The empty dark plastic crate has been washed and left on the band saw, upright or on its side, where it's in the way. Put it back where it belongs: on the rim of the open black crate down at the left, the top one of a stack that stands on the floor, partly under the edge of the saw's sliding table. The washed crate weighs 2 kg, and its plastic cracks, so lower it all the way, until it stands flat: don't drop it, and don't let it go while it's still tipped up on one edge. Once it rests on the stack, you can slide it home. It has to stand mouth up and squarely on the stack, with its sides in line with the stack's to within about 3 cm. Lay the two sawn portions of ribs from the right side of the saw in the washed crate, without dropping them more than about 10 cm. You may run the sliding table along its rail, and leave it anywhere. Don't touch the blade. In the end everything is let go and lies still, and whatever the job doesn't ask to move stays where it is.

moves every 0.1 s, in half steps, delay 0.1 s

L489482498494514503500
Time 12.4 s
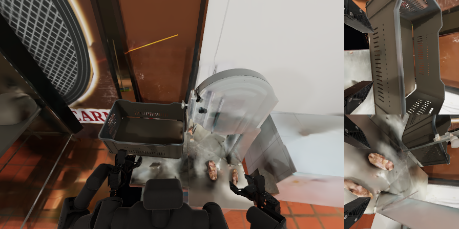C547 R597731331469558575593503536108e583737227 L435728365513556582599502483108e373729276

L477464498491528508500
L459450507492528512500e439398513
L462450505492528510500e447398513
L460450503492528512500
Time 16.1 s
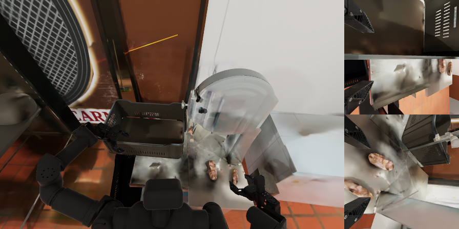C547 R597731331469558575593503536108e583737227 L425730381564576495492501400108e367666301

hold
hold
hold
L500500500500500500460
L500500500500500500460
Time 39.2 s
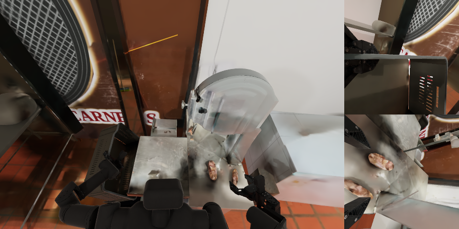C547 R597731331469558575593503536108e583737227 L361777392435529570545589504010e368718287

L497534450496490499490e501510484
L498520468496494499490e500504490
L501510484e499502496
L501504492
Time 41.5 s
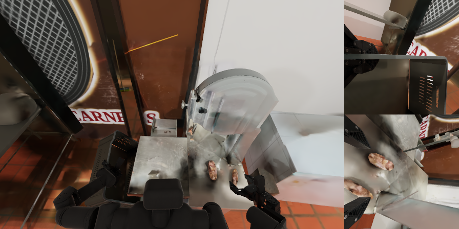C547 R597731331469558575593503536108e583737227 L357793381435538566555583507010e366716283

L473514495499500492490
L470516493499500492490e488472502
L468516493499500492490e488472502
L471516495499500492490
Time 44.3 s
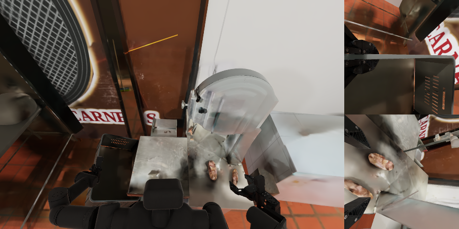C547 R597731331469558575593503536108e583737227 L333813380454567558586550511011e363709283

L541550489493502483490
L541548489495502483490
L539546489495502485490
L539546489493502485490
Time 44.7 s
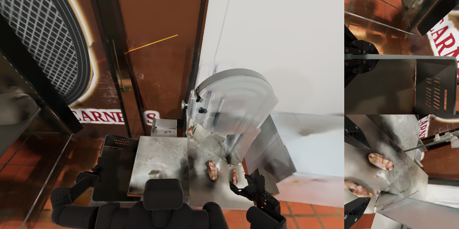C547 R597731331469558575593503536108e583737227 L337818380459570558589544510010e364712283

L530538489494500487490
L532538488494502487490
L535542490496502487490
L541546491495502485490
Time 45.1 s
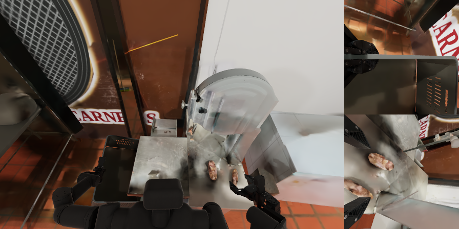C547 R597731331469558575593503536108e583737227 L340821381462572558591540510010e365714284

L543548490495504485490
L545548490495504485490
L543546488493504485490
L541546489493504485490
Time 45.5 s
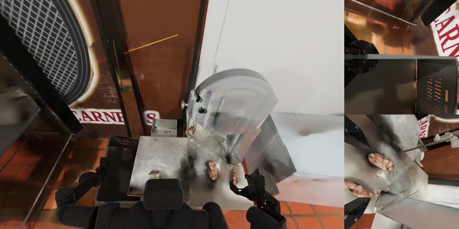C547 R597731331469558575593503536108e583737227 L344826383468574558594534509010e367717285

L541546489493504485490
L534538486494502489490
L532540484494502489490
L528546485494502489490
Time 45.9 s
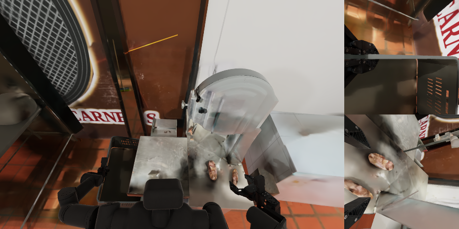C547 R597731331469558575593503536108e583737227 L347829383471576558595530507010e368719286

L532554484496504487490
L534556484494504487490
L533556482494504487490
L531556480494504489490
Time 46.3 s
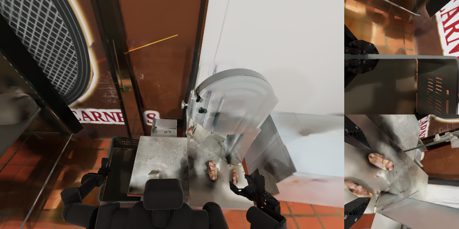C547 R597731331469558575593503536108e583737227 L349834384475577559596526507011e371722288

L531556478494504489490
L529546479492504491490
L523542478493502493490
L516542475493502495490
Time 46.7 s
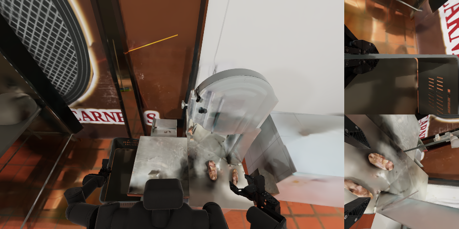C547 R597731331469558575593503536108e583737227 L350839384478578559597522506011e374726289

L514544473493502495490
L516544473493502495490
L516542475495502495490
L516542475495504495490
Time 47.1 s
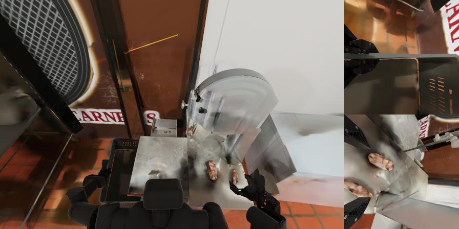C547 R597731331469558575593503536108e583737227 L349842384478578558597523506013e375728290

L516540475493504495490
L518538475493502495490
L518536477495502495490
L518534477495504495490
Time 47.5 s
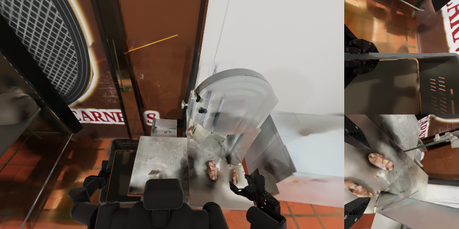C547 R597731331469558575593503536108e583737227 L347845383478578558597523506014e377730291

L518534477493504495490
L520532476493502495490
L520532476493502495490
L520532476495502495490
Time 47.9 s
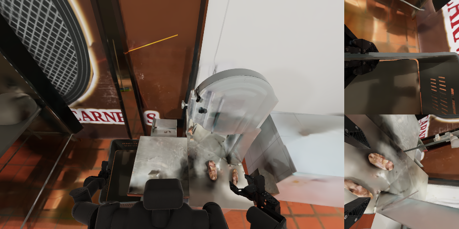C547 R597731331469558575593503536108e583737227 L347846383478578558597523506014e379731292

L519532478495502495490
L519532478495504495490
L519532478493504495490
L519530478493502495490
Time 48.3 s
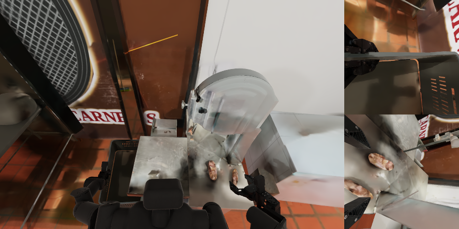C547 R597731331469558575593503536108e583737227 L346847382478578558597523506015e380732292

L521530478495502495490
L521532478495502495490
L519532478495504497490
L519528478495504497490
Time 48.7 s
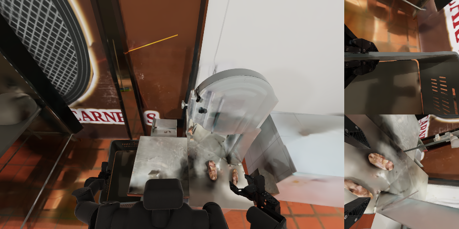C547 R597731331469558575593503536108e583737227 L346849382478578558597523506015e381733293

L519524480493502495490
L519524480493502495490
L519522480495502495490
L519522480495502495490
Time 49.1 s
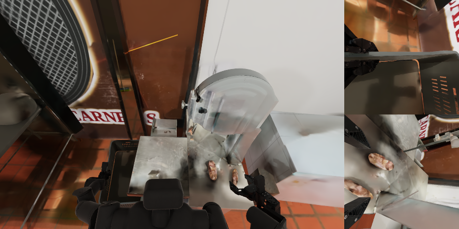C547 R597731331469558575593503536108e583737227 L346850381479579558597523505016e382734293

L515518483495502497490
L510512490
L505506493
L503504495
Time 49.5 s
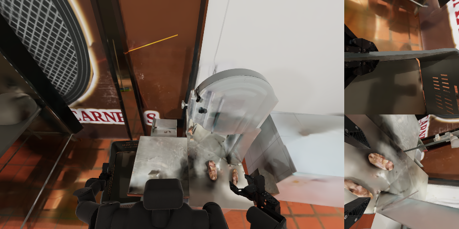C547 R597731331469558575593503536108e583737227 L348852380480580557598521504016e382734293

L502504498
hold
hold
hold
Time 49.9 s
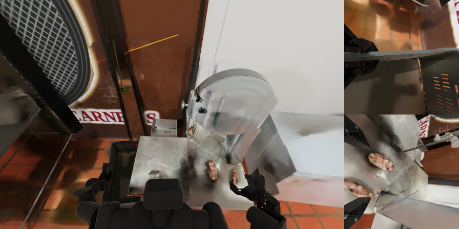C547 R597731331469558575593503536108e583737227 L348852379480580556598521504016e383735293

hold
L498502500
L496504501
L494506501
L494506503
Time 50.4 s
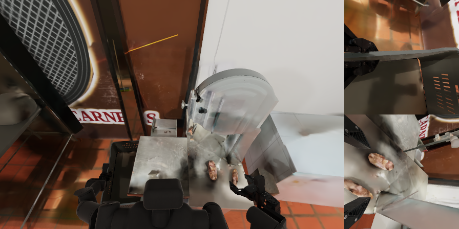C547 R597731331469558575593503536108e583737227 L348853379481580556598521504016e384735294

L494504503
L496504503
L494504503
L494504503
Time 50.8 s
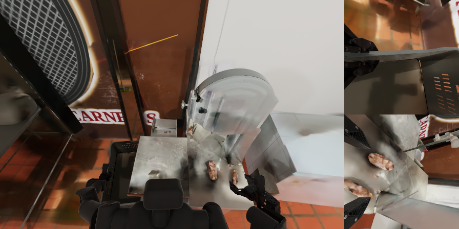C547 R597731331469558575593503536108e583737227 L347854379481580556598521504017e386737295

L497502505
L495502505
L495502505
L495502505
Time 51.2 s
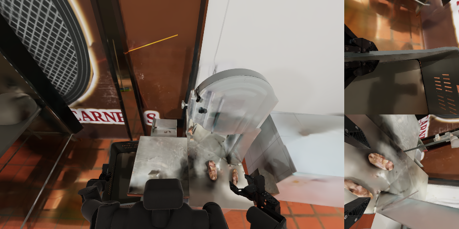C547 R597731331469558575593503536108e583737227 L347856379481581556598521504017e388738297

L495502505
L495500505
L496500503
hold
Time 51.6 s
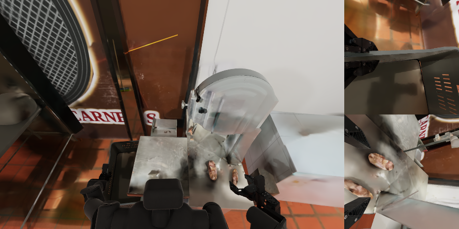C547 R597731331469558575593503536108e583737227 L346856380481580556598521504017e391739299

hold
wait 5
L498500498500500500530
L498500498500500500530
L498500498500498500526
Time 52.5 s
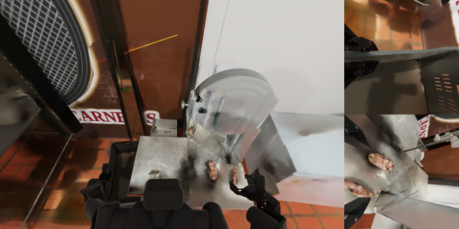C547 R597731331469558575593503536108e583737227 L346856380480580557598521503028e391739299

L500500500500498500510
hold
L497500496
L497500496
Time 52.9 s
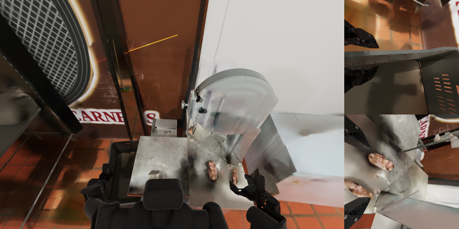C547 R597731331469558575593503536108e583737227 L346856380480580557598521504046e390739298

hold
L497474492
L502456486
L503424473
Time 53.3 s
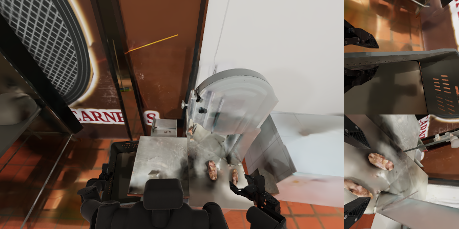C547 R597731331469558575593503536108e583737227 L345853379479580556597522505046e385735295

L525408469499506496500
L523394470497510496500
L538398475495518497508
L550402483493524497508
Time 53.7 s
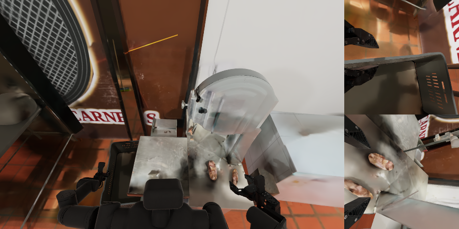C547 R597731331469558575593503536108e583737227 L349831373484581556598520499048e366714282

L559402490493528495514
L564402497493530495510
L565400501491532495514
L567398502491534495510
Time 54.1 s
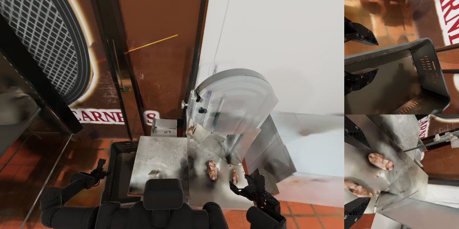C547 R597731331469558575593503536108e583737227 L360814371496585553597517480061e360698279

L562396503493532495514
L563396503493532495510
L561398501493532497515
L562396505495532497511
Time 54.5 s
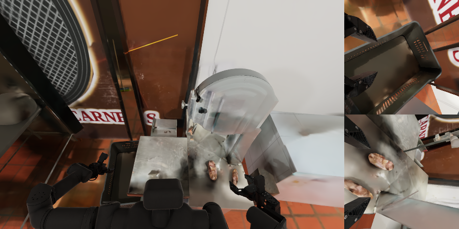C547 R597731331469558575593503536108e583737227 L374792370513589545589510455078e358684276

L562398503493532495515
L562396503493532495510
L565400503495532497514
L567406500498530498510
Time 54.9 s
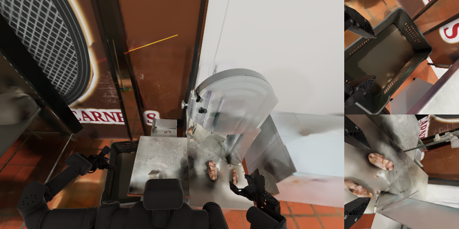C547 R597731331469558575593503536108e583737227 L387773369526590534576503435093e358678275

L577416497498530498509
L582420494498530498505
L564448497500522498500
L541470501502512500500
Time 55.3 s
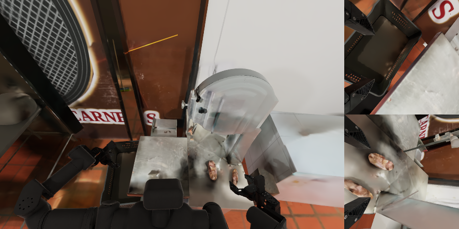C547 R597731331469558575593503536108e583737227 L400759367532591526564500423102e358678276

L528484497502508500500
L530484497502510500500
L526484496500508500500
L528484497500508500500
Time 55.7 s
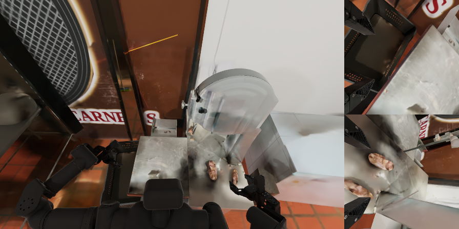C547 R597731331469558575593503536108e583737227 L406756366534591524559500419102e358680277

L528484497502508500500
L526486497502508500500
L526488496502508500500
L530488495502508500500
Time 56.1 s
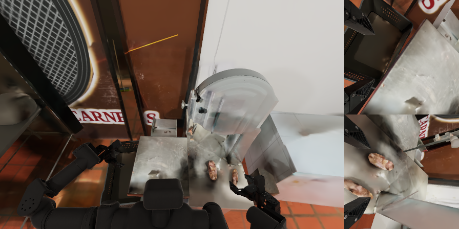C547 R597731331469558575593503536108e583737227 L411753366536591523554500416102e358682279

L530486495502508500500
L530486497502508500500
L528488495502508500500
L530488495502508500500
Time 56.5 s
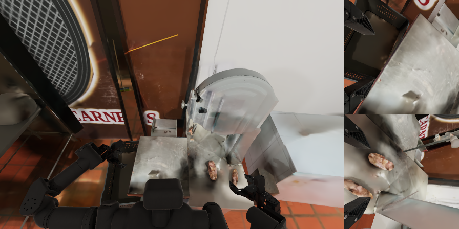C547 R597731331469558575593503536108e583737227 L416751364537590521550500413102e358685281

L528486495502508500500
L528486497502508500500
L528488497504506499500
L532490494504506499500
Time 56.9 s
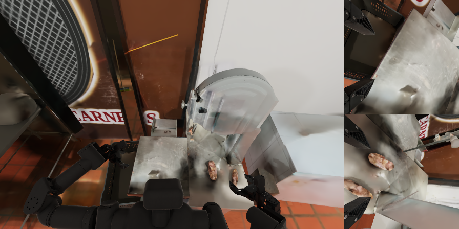C547 R597731331469558575593503536108e583737227 L422748363538590521545501411102e359688283

L529490493504508499500
L530490495504508499500
L530490495504508499500
L532490494504508499500
